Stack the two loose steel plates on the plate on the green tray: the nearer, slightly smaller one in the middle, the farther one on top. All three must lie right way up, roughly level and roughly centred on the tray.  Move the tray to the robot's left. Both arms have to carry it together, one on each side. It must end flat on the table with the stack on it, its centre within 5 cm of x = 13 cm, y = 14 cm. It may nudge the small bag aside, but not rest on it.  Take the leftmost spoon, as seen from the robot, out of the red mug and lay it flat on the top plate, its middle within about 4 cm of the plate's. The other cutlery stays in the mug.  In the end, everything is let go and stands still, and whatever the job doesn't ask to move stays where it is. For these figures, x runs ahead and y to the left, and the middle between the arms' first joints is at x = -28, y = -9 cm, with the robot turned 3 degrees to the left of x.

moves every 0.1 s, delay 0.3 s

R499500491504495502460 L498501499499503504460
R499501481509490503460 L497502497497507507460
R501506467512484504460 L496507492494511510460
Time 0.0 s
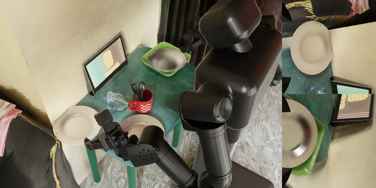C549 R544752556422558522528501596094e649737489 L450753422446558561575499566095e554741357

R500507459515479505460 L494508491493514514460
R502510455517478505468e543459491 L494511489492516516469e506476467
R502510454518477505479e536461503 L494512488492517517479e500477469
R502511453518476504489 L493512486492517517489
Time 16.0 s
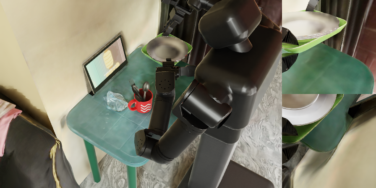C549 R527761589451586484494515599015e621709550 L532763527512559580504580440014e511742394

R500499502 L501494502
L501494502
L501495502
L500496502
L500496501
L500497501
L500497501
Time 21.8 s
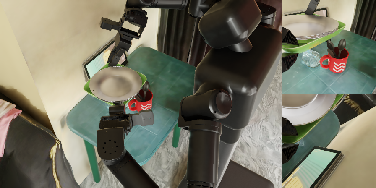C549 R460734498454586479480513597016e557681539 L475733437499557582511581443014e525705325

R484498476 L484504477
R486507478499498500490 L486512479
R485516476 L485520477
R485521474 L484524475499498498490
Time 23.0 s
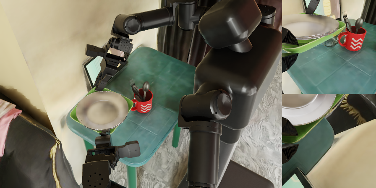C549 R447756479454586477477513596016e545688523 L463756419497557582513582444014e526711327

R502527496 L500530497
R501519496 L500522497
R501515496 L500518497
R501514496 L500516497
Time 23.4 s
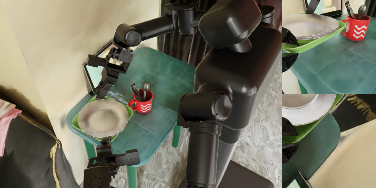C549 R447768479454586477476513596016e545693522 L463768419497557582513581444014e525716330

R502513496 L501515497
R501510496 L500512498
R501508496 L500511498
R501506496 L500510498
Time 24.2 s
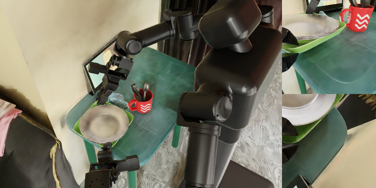C549 R446776479454586477477513596016e546697520 L463776419497557582514581444014e525719333

R502502496499499499514 L500505497499500499514
R502501496499499499509 L500504497499500499510
R502500495499499500507 L501504497498500499507
R501499494 L502506496
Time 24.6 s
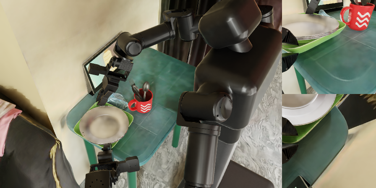C549 R446778479454586477477513596016e545697519 L462777419497557582513582444014e524720334

R501500495 L501506496
R502501495 L501506495
R502501494 L501507495
R502500494 L501507496
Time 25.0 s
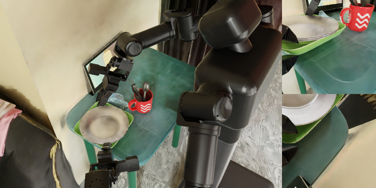C549 R446778480454586478476512596023e546697519 L462777419497557582513582444022e524720334

R502500495 L501506496
R502500495 L501506496
R502500494 L501506495
R502500494 L501507495
R502500495 L501507495
R502500495 L501507495
R502500494 L502506496
R507489497 L502498487
R512478500 L502489480
R511458503 L503472485495499498520
R510445502 L507460495491499497520
R508434503 L512452509487500498516
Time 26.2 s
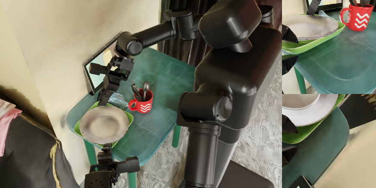C549 R449775481454586478477512596023e547695522 L463774415497557582514582444022e525716331

R509431505 L515451518484500497507
R522439512499499501540 L523458534484501496500
R536449520499499500540e527492532 L527469543484501496500
R551472527499499500540e540505538 L533484551485502497500
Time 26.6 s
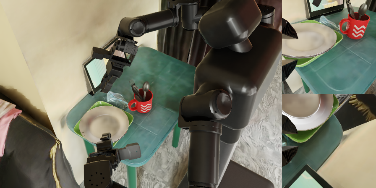C549 R453752484455586478477513596023e552689532 L465755418498570572519571432041e524706326

R556486525498498501540 L534494554486502497500
R562498527498498499533 L536502554487502496500
R561497526498498500523 L532504549488502497500
R537499514499499500511 L521507526490501499500
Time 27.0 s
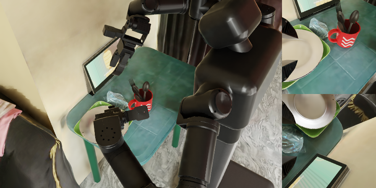C549 R471738496454586478477512597071e564686544 L476746439501583556522555419042e509691329

R538499512 L517509524489501499500
R551497519 L523509537488500497500
R562498531 L519506536489502500500
R561497527 L516505528492501499500
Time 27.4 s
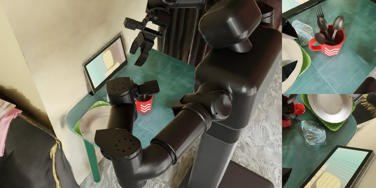C549 R489738506454586477476513596095e586687555 L486747455506588546525544414042e486665347

R560498526 L506504513496499499500
R558497526 L501502504
R547498519 L498503498
R535499513 L499502498
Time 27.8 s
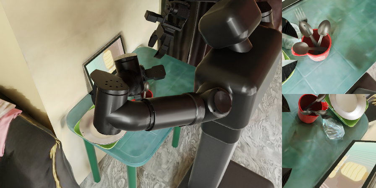C549 R513737520454586477477513596095e609685559 L492747467507593537524534409042e476650368

R518500502 L499502498
R507500498 L499502498
R501500494 L499502498
R501500494 L499502498
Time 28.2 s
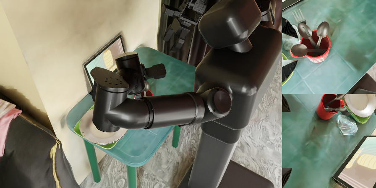C549 R527736528454586478477512597095e627680558 L492748467507593537524534409042e476650370

R501500494 L499502498
R501500494 L499501499
R501500494
R501500494
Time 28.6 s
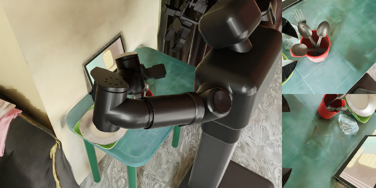C549 R527736528454586478477512597095e628680558 L492748467507593536524534409042e476650370

R501500496
R501500497
hold
hold
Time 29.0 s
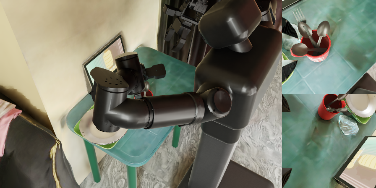C549 R527736527454586477476513596095e628680558 L492748467507593536525533409042e476650370

L500512504498500499500
L499523507497499498500
L500525509498499498500
L501523508
L502520508
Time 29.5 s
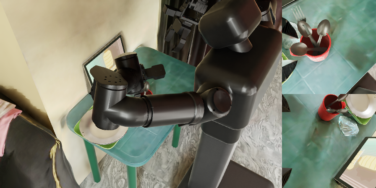C549 R527736527454586477476514596095e628680558 L492752468508594534526531408042e475651374

L502518507
L501510504500500500460
L501503502500500500460
L500499502500500500467
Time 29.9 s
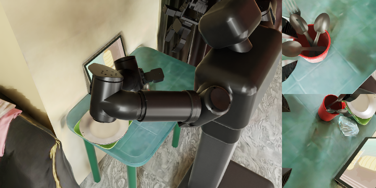C549 R527736527454586476476514596095e628680558 L492761471508594533526530408042e472654380

L500499501500500500479
L500499501500500500479
L500499501501501500479
L497489498
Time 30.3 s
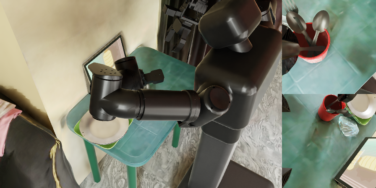C549 R527736527454586476476514596095e628680558 L492762471508594533527529408022e472655382

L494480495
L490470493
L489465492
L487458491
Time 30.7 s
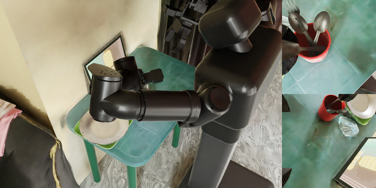C549 R527736527454586476476514596095e628680558 L491758470509594533526530408022e473653378

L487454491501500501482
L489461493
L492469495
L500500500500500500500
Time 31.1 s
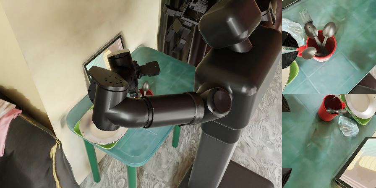C549 R527736527454586476476514596095e628680558 L486743466509594532526529408000e477649369

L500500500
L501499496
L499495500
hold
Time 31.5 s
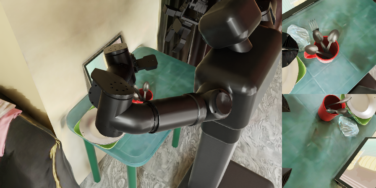C549 R527736527454586476476514596095e628680558 L485738464509594532526529408000e479647364

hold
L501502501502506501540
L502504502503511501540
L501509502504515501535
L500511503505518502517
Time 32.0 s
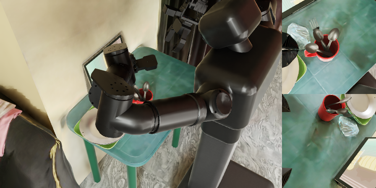C549 R527736527454586476476514596095e628680558 L485737465509594533522531408006e479648364

L500512503505518502507
L500512503504518502500
L500512503504519503500
L500511503505519503500
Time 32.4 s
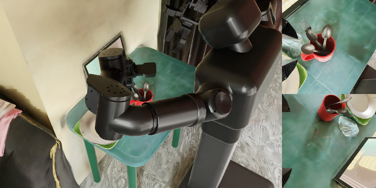C549 R527736527454586476476514596095e628680558 L486740466515592537498538407041e477651365

L500510504505519502500
L500510505505519502500
L500509504505516502500
L500507503504513502500
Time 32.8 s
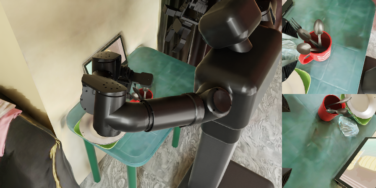C549 R527736527454586476476514596095e628680558 L486745467522590538471543415042e475653369

L500503502502506501500
hold
hold
hold
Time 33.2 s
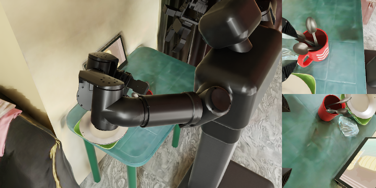C549 R527736527454586476476514596095e628680558 L486748468527589538455546424042e474654374

hold
L504510505500498500500
L507520509501496499500
L511524508
L509523507
L508520507
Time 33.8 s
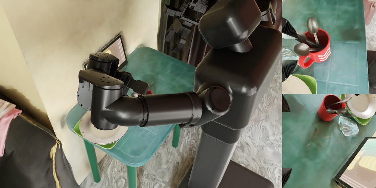C549 R527736527454586476476514596095e628680558 L487751471525588540458547423042e473655376

L506518507
L503510504500500500460
L501504501500500500460
L499500501500500500468
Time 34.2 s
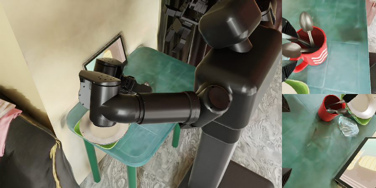C549 R527736527454586476476514596095e628680558 L490759474526588540459547422042e471658380

L500500500500500500479
L500500500500500500479
L500500500500500500479
L495490499
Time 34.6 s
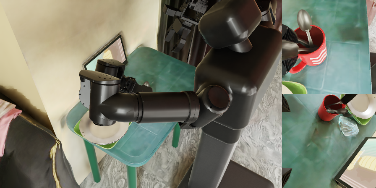C549 R527736527454586476476514596095e628680558 L490760474526588540459547422023e471659381

L491481498
L486470497
L484465497
L481458497
L480454497
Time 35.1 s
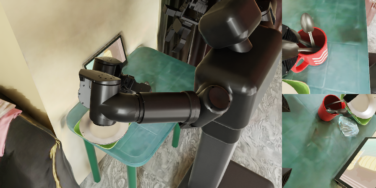C549 R527736527454586476476514596095e628680558 L488754473527588539459547422023e472656379

L483460498
L486469499
L493484499
L496494500
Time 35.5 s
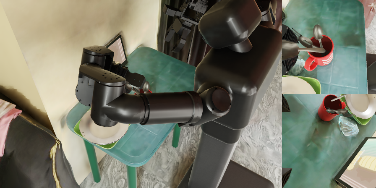C549 R527736527454586476476514596095e628680558 L482737471526588539459547422023e474651375

hold
hold
L496502496499496497490
L493505492499491493490
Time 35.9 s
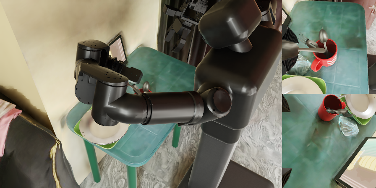C549 R527736527454586476476514596095e628680558 L480734471526588540459547422023e475650373

L487510485499484487490
L485514481498480483490
L482516479498477482490
L482516479498477482490
L483516478498477481490
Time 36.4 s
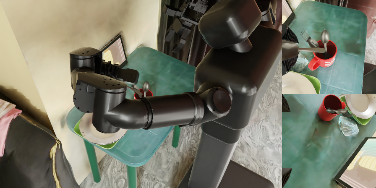C549 R527736527454586476476514596095e628680558 L477736466532583545483552416023e476653368

L483516478497478481490
L483516478497478481490
L482516479498477481490
L483516478498477481490
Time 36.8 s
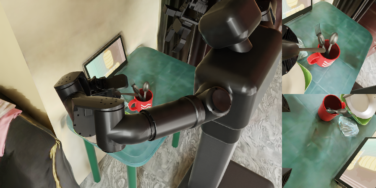C549 R527736527454586476476514596095e628680558 L470741459538575555525548416023e477661359

L483516478498477481490
L484516478498477481490
L484516478497478481490
L484516478497478481490
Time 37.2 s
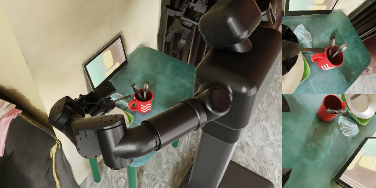C549 R527736527454586476476514596095e628680558 L463746451538565566563535430023e481667351

L483515479498478481490
L485525480498479483490
L486535481498481484490e501513499
L494545487498489490490
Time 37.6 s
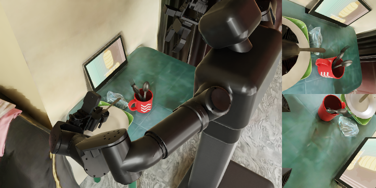C549 R527736527454586476476514596095e628680558 L456751443532557576588512454023e484673345

L498549494499497497490
L502539498
L502531496
L500515498499499500521
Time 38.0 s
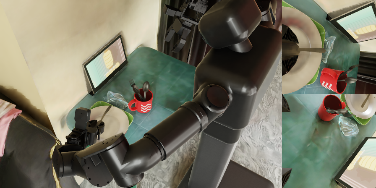C549 R527736527454586476476514596095e628680558 L452766439526553581595499470023e483677347

L500505499499500500521
L500501499500500500518
L500500500500500500508
hold
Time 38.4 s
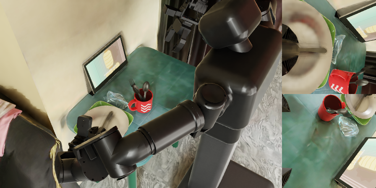C549 R527736527454586476476514596095e628680558 L452773438526554580595498470034e479680353

hold
hold
hold
L499489497
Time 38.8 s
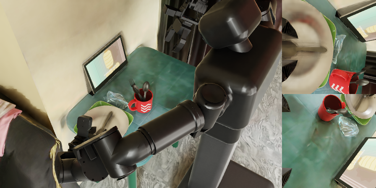C549 R527736527454586476476514596095e628680558 L452773438526554580595498470041e480680351

L498478494
L494463485501500500540
L492454478501500500540
L489451474501499501540
L488450474502499501527
L488458481502499502515
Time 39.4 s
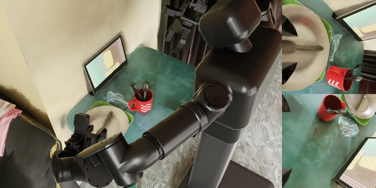C549 R527736527454586476476514596095e628680558 L451761431527555579595496470068e487679342

L489466488502499502507
L495482494
L497493499
hold
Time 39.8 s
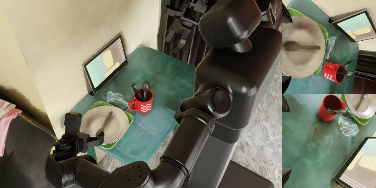C549 R527736527454586476476514596095e628680558 L448746422527555579595497470095e500684331

hold
hold
hold
hold
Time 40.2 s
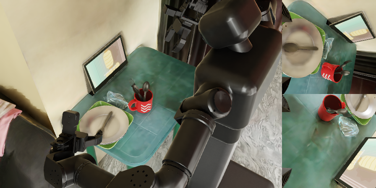C549 R527736527454586476476514596095e628680558 L447745421526555580596497471095e501685330

hold
hold
hold
hold
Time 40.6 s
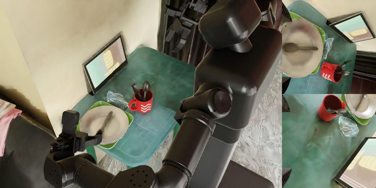C549 R527736527454586476476514596095e628680558 L447745421526555580595497470095e501685330

hold
hold
hold
hold
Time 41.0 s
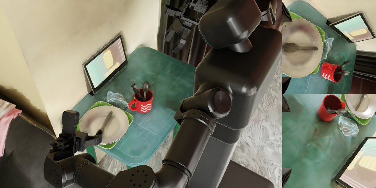C549 R527736527454586476476514596095e628680558 L447744421526555580595497470095e501685330

done
